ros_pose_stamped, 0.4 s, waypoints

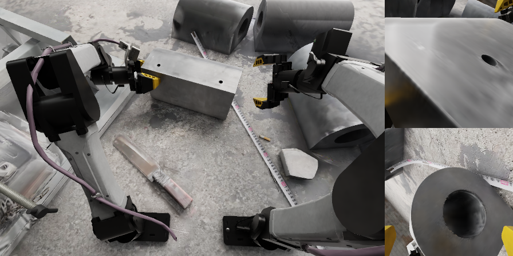R 417 -181 140, 54 50 -68, -74 -11 -67, 94. L 466 156 114, 27 -94 -22, -87 -33 37, 94. Camera 57 4 559, 42 3 -91, 4 -100 -2
right_pose: {position: {x: 0.4165, y: -0.1805, z: 0.1397}, orientation: {x: -0.741, y: 0.540, z: -0.079, w: 0.392}}
right_gripper: {position: 0.0940}
left_pose: {position: {x: 0.4660, y: 0.1560, z: 0.1141}, orientation: {x: 0.700, y: -0.342, z: 0.418, w: 0.466}}
left_gripper: {position: 0.0940}

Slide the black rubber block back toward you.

right_pose: {position: {x: 0.4166, y: -0.1805, z: 0.1395}, orientation: {x: -0.741, y: 0.540, z: -0.079, w: 0.392}}
right_gripper: {position: 0.0938}
left_pose: {position: {x: 0.4595, y: 0.1529, z: 0.1151}, orientation: {x: 0.704, y: -0.336, z: 0.418, w: 0.465}}
